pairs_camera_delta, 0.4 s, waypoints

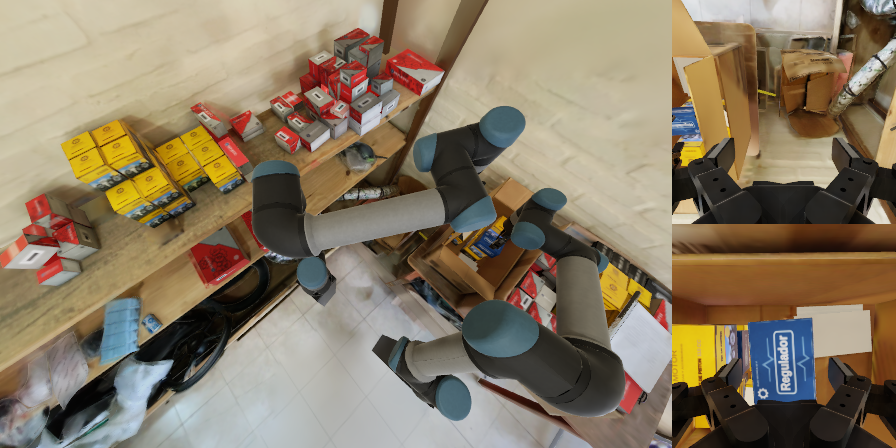R 680 69 881, 11 51 86, -73 62 -27, 77. L 372 -126 684, 17 23 96, -68 -68 28, 85. Camera 1049, 1 -39 -92

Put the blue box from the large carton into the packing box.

R: position x=+2 y=-51 z=-120 grip=+8 | L: position x=+0 y=+0 z=+0 rotation rx=+0.0 ry=-0.1 rz=+0.0 grip=+1
